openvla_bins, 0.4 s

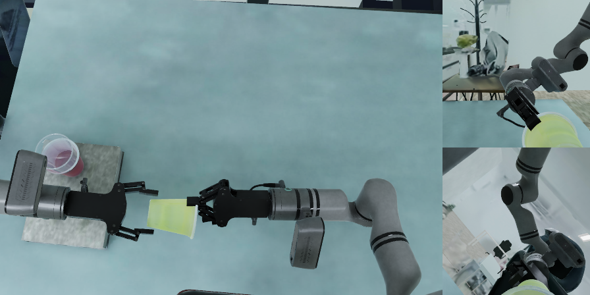R -50 96 766, -100 -2 -8, 6 -84 -54, 3. L -129 111 771, 98 13 14, -8 95 -30, 63. Camera 963, 0 -31 -95

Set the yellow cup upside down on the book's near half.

128 128 128 128 128 128 0 140 130 130 129 128 128 156
